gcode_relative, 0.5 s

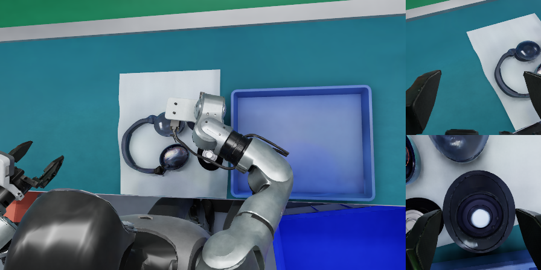R 259 -23 63, 1 32 -95, 99 -13 -3, 68. L 154 286 227, 75 -29 -60, -33 -94 3, 82. Camera 155 -192 850, 8 20 -98, 5 -98 -20

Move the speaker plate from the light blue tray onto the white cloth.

T1 G91 G1 X-0.2 Y0.8 Z-29.6 A-0.6 B0.0 C-0.6 S52.0
